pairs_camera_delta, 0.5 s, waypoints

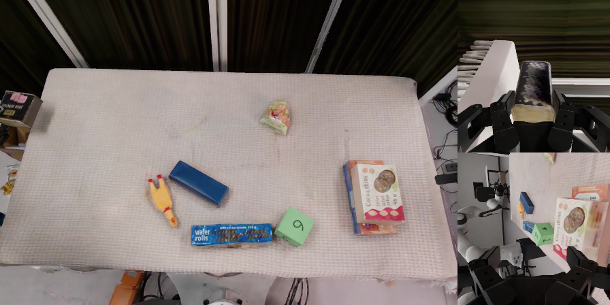R 464 49 690, -91 19 36, 41 32 86, 85. L -628 -100 887, 59 -72 37, 6 -41 -91, 50. Camera 868, 1 -36 -93

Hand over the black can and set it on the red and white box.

R: position x=+0 y=+0 z=+0 grip=+1 | L: position x=+65 y=-9 z=-66 rotation rx=+0.5 ry=+2.8 rz=+2.9 grip=-40
